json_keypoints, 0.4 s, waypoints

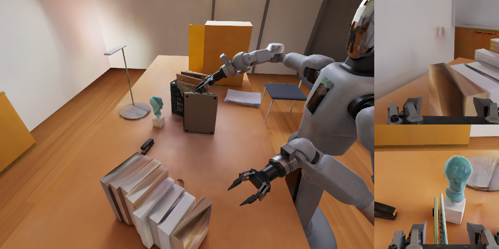R 614 -289 339, 80 -3 -60, -4 -100 0, 49. L 438 377 268, 81 54 -24, 55 -83 0, 63. Camera 562 759 842, 9 -80 -60, -99 -11 0
{"right": {"points": [517.2, -285.5, 410.0, 615.0, -254.8, 338.7, 612.1, -323.7, 338.5]}, "left": {"points": [341.3, 312.4, 296.4, 461.5, 341.9, 267.5, 415.5, 411.5, 267.6]}}

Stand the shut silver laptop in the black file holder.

{"right": {"points": [522.0, -282.5, 406.1, 618.5, -248.3, 333.8, 617.1, -320.5, 333.8]}, "left": {"points": [341.5, 312.3, 296.4, 461.7, 341.8, 267.5, 415.5, 411.5, 267.7]}}
